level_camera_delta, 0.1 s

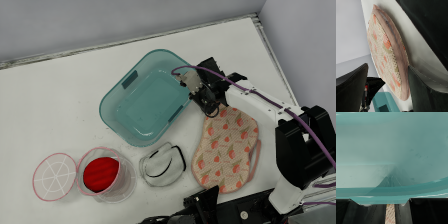R 137 772 281, -22 96 19, 66 0 75, 9. L 139 747 -12, 85 40 35, -37 92 -15, 61. Camera 792, 0 94 33, 100 0 0

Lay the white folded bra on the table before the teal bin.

R500500500500500500491 L503498501500500499501
